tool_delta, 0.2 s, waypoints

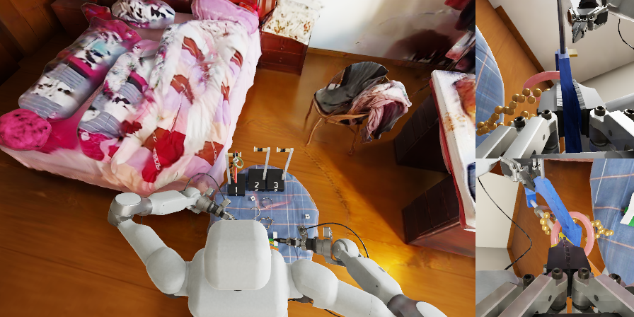R 157 1170 296, -87 43 22, 47 86 18, 0. L 7 1190 366, 86 10 -51, -10 -93 -36, 10. Camera 1442, -1 84 54, 100 1 0

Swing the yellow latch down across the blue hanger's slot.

R496501510500500500500 L500500500500500500490
